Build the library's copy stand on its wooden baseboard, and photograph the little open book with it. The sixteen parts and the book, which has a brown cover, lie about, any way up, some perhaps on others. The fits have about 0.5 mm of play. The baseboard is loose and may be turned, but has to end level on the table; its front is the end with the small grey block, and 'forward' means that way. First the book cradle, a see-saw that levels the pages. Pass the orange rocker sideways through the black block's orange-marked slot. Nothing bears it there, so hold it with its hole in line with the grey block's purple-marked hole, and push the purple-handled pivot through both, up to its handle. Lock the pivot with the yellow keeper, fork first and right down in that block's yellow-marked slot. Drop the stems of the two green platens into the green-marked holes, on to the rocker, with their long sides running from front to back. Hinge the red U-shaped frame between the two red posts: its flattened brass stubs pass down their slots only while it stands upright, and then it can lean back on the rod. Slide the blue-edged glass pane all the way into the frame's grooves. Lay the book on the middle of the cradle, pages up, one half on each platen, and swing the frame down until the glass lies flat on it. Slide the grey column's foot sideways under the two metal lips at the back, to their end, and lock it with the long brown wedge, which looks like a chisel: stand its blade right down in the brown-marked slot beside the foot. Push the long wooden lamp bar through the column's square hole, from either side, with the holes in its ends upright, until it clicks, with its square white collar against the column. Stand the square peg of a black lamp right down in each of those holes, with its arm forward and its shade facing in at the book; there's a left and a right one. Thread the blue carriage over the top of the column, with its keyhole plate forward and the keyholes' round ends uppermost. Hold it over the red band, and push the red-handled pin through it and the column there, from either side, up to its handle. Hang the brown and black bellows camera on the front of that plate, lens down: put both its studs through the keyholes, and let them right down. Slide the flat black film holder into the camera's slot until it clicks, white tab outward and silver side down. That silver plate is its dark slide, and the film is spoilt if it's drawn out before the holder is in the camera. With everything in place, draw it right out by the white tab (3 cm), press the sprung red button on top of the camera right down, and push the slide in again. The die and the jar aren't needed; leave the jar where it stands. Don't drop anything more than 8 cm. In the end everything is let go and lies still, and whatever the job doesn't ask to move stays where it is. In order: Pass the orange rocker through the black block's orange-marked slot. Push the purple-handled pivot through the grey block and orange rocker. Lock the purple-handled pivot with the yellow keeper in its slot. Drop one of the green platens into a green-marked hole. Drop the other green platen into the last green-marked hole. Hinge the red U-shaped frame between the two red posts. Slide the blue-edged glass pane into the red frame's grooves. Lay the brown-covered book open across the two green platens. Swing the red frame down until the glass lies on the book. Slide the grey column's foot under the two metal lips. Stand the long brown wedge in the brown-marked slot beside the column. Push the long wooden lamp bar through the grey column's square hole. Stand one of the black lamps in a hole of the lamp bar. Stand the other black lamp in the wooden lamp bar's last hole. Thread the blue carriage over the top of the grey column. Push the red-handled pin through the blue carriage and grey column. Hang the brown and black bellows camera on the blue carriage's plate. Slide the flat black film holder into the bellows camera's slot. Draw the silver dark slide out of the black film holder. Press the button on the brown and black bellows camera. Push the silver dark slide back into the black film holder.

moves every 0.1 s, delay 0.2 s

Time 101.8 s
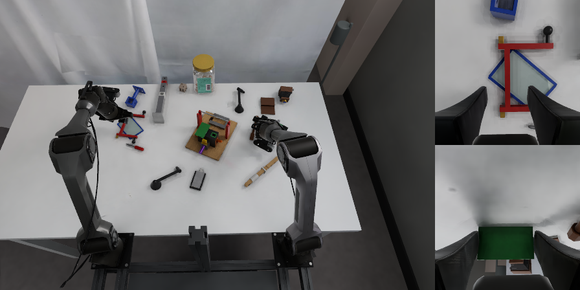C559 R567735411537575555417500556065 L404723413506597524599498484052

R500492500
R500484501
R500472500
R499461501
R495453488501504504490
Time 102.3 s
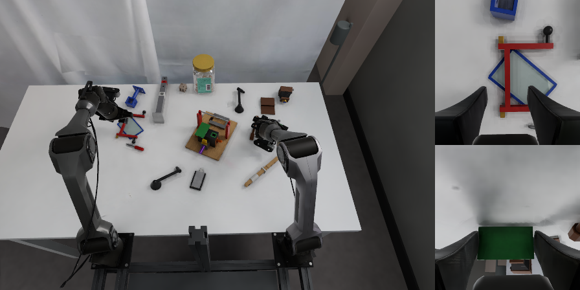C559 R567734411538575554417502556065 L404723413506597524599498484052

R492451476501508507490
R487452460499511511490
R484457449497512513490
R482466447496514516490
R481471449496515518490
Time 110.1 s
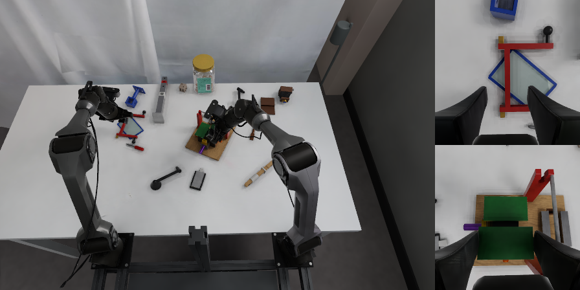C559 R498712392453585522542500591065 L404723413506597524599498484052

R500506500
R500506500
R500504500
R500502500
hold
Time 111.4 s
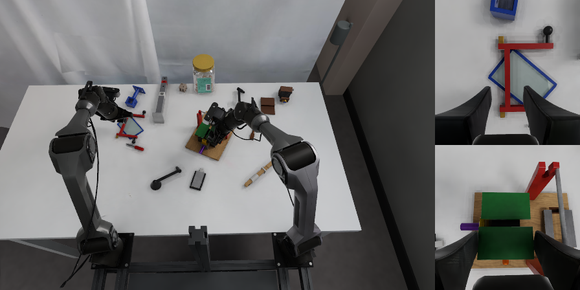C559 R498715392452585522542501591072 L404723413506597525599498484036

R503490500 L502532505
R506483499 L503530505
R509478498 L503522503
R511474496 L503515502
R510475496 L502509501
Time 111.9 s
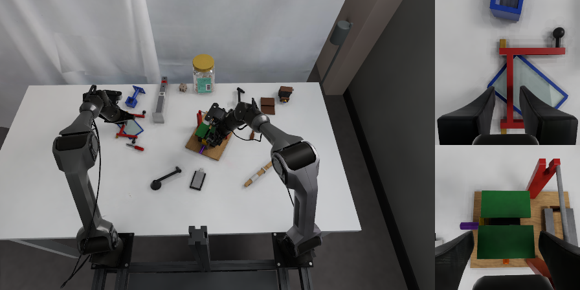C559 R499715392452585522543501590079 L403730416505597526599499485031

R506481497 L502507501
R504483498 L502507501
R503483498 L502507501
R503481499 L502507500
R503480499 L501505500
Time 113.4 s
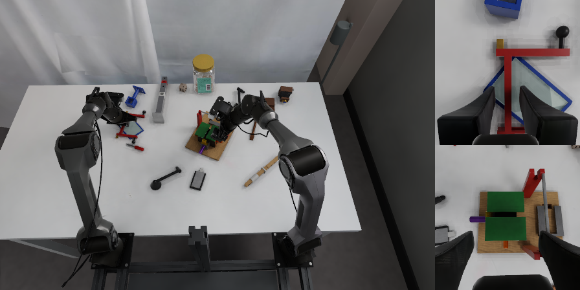C559 R503705390452585521542502591079 L404733416505597526599499485031

R500498500
hold
L500500499500500499469
L500500500500500499469
L499500500500501500485
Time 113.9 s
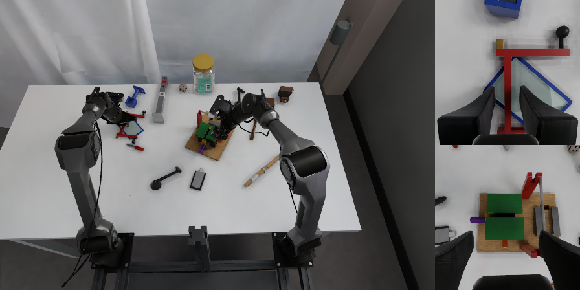C559 R503703391452585522542501591079 L404733416505597525599499485023

L499499500500501500493
L499499500500500500493
L499500500500500500493
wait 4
R500499500498504502466 L500492500
R499497500495507504466 L500483501
R499495501492512507480 L500472500
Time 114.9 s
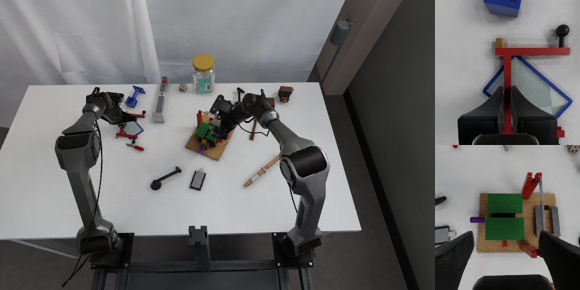C559 R503703391452585522542501591072 L404733416505597525599499485008

R498494501490515508500 L500465501
R498495501492513508500 L500467501
R498496500493510507500 L504470502504498499493
R498497500494508505500 L507475501505497497493
R498498500495507504500 L509478501505496496493
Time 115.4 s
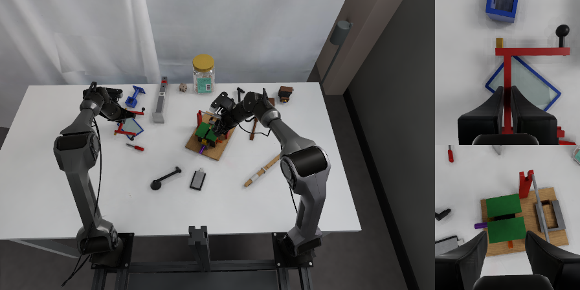C559 R503702391450584521555512582045 L405726416506597524599498484008

R498498500496506504500 L511481501504496495493
R498498500496505504500 L511484502504497496493
R498498500497504504500 L511485502504497496493
R499498500497504503500 L511485502504497496493
R499498501497504503500 L511485502505497496493
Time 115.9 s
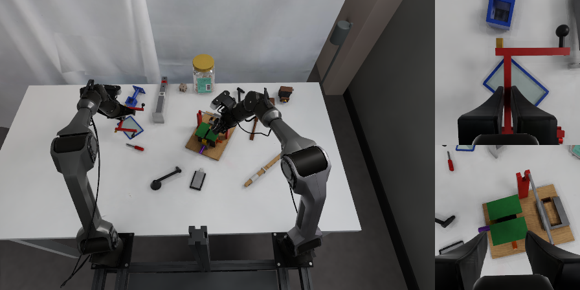C559 R502701391448583521561519577045 L407721415509596527599495486008

R499498500497504503500 L510485502505497497493
R499498500498503503500 L508487503504498498493
R499499500498502502500 L506489503503498498493
L505490503503498499493
L504491503503499499493
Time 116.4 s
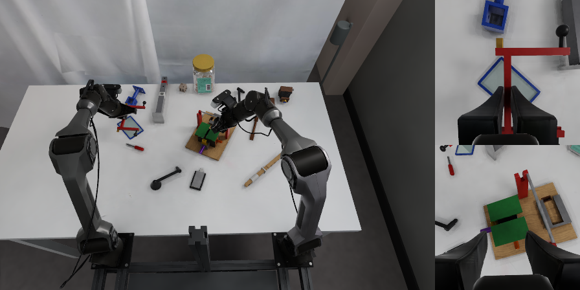C559 R502701391447583521563522574045 L409719415511595530599492488008

L504491503503499499493
L504491503
L503493502
L502495501
L501498501
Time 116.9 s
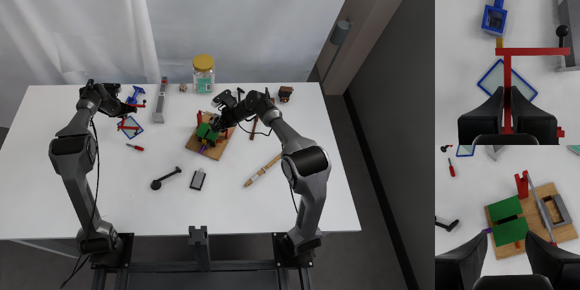C559 R502700391447582520564523573045 L410717416511594531599492489008

hold
hold
R500499501497505503500 L512491500503497495493
R499497501493510505500 L524481500507494490493
R499497501492511506500 L526480500507494490493
R498496500491512506500 L529477501508493489493
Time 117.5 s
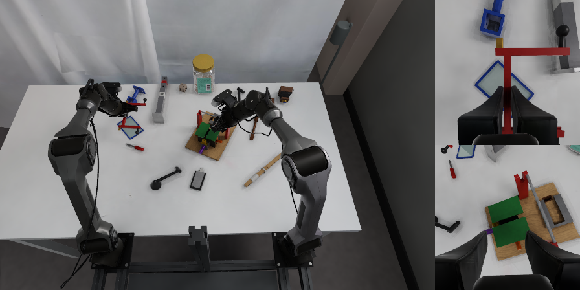C559 R502700391446582520565526571045 L412716416513593534599489491008

R498495501490513507500 L531476501509492488493
R498496500491511506500 L527479501508493489493
R499496501491512506500 L528477501509492488493
R499495501490513507500 L529475500509491487493
R499496501491511506500 L524479500508493489493
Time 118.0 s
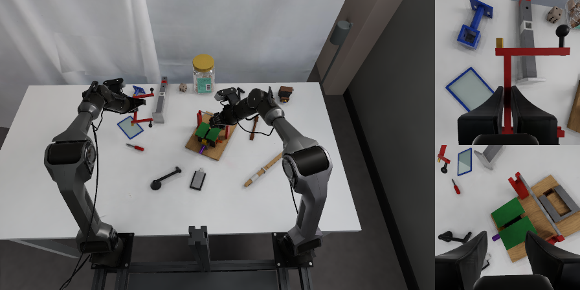C559 R502698392442579520574540554045 L424706416524585546597474499009

R499495501490512507500 L525476500508492488493
R498494500489513507500 L527474499509491487493
R498496500491510506500 L522479499507492489493
R498495500490511506500 L524477500508492488493
R498494501489512507500 L526474500509491487493
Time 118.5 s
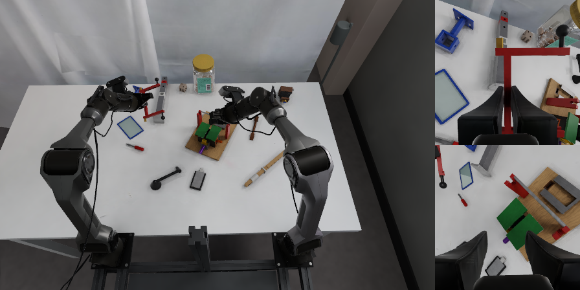C559 R501696392439576520578553534045 L436697415531574559590458506009

R499495501491510506500 L521479500508492490493
R499495501490511506500 L522476501508492489493
R499495501489512507500 L524474501509491487493
R499496500491510506500 L520479500507492490493
R499494501490511506500 L522476500508491489493
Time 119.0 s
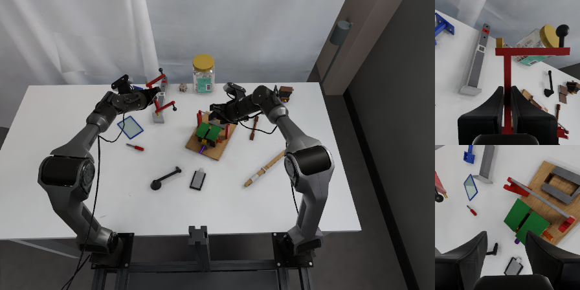C559 R501694393435574520576563514045 L446687415535562571581443510008

R499493500489511507500 L524474499509490487493
R499494500490509506500 L519478500508492490493
R499493501490510507500 L521476499508492489493
R498491501489512508500 L523473498509491487493
R499493500491510506500 L518479498507492489493
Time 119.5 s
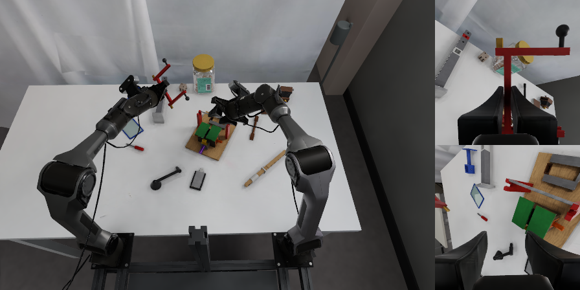C559 R501691394432570520571570492045 L457678414535547581569429512008

R499492500490510506500 L519477496508492488493
R499490500488511507500 L521474494508491487493
R499491500491509506500 L517479495507493490493
R499490501490510507500 L518477495508492489493
R498489501488511508500 L521475495509491488493
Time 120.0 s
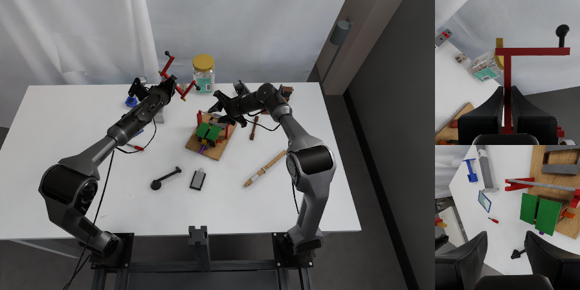C559 R501689394429567521561574470045 L467668412532532589553416511008

R498486501486513510500 L527471494510489485493
R498486501485514510500 L529469494510488483493
R499489500489510507500 L520477498507491488493
R499488500489510508500 L509489501504495495493
R499486501488511509500 L503498503
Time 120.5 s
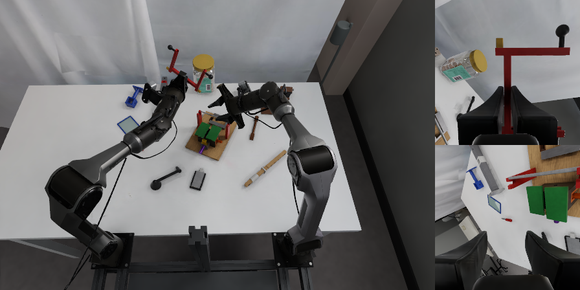C559 R500686395425563522545572447045 L477657409524515596534406506008

R499484502485513511500 L501501504
R499483501484513511500 L500501505
R498482501484513511500 L501501505
R498481501484513511500 L501501505
R498481502484513512500 L501501504
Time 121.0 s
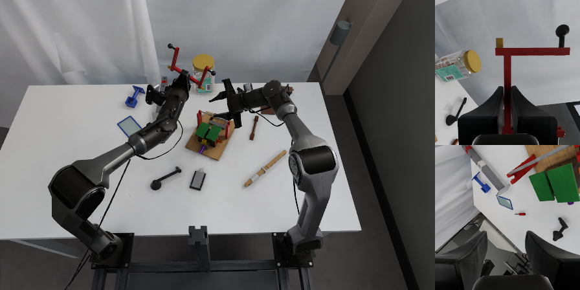C559 R500682396421557523524564427045 L479655408522512597530405505008

R499481502484513512500 L500500503
R499480502484512513500
R499479502484512513500
R499478502484512513500
R499477502484512513500
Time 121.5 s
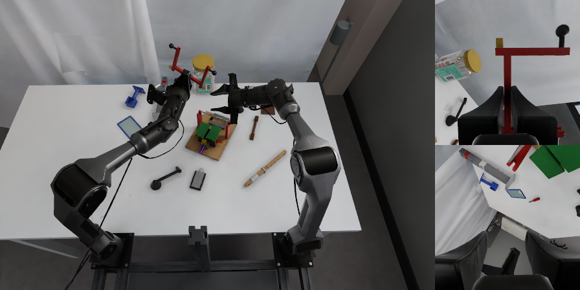C559 R499675397417550526499546411045 L479656409522513597530405506008

R499476503484512514500
R499476503484512514500
R500475504484512514500
R500475504484512515500
R501474505484512515500
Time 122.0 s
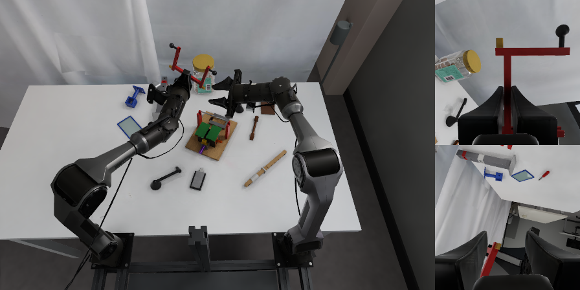C559 R498667398414541530477522405045 L479656409522512597531405505008

R501474505484512515500
R502474505484512515500
R502474505484512515500
R496481507487509513500
R491488508490507510500
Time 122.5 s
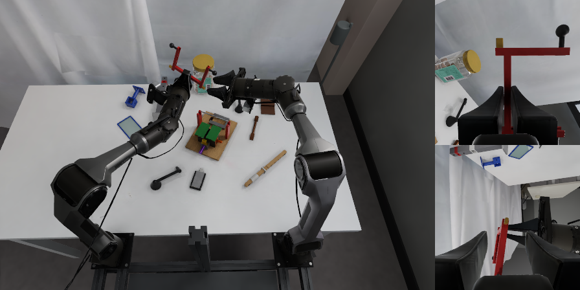C559 R498658399411531535461493408045 L479656409522512597531405505008

R491494506494504506500
R489500506497502503500
R488505506
R488506507
R492506506
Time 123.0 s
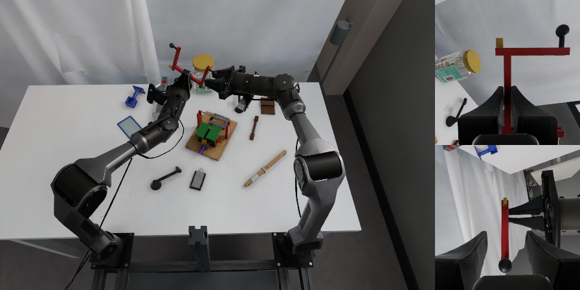C559 R496653401411525538457480412045 L479656409522512597531405505008

R492505505
R492506505
R490506506
R490506506
R493505505
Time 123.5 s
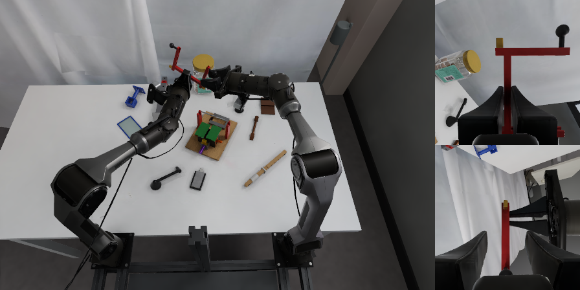C559 R493654403411525538457479412045 L479656409522512597531405505008

R495505503
R497504503
R497504502
R498504502
R498504502
R498504502
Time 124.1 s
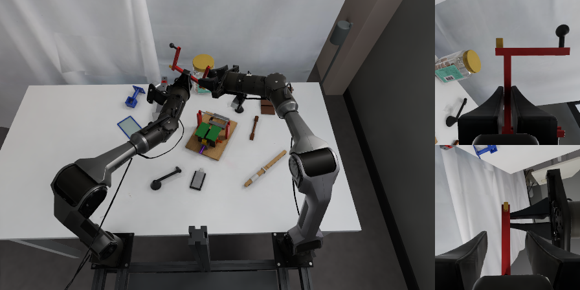C559 R491654404411524539456479412045 L479656409522512597531405505008

R498503501
R499502501
hold
hold
hold
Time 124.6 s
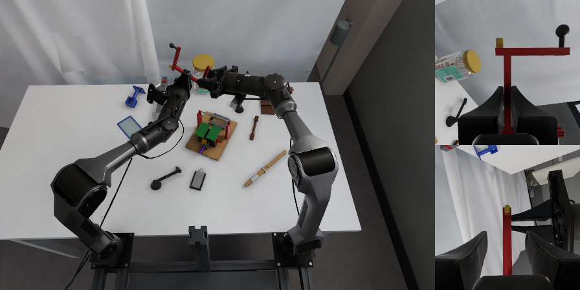C559 R491655404411525539456479413045 L479656409522512597531405505008

hold
R500500500500500500460
R500500500500500500460
R500500500500500500470
R501500500500500500489
R501500500500500500491
R500500500500500499491
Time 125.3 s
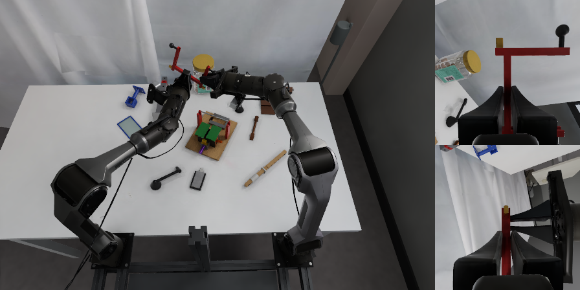C559 R490655404411525539456479413010 L479656409522512597531405505008

R500500500500500500491
hold
hold
hold
hold
L500500499500500500517
L500500499500500499517
L500500500500500499512
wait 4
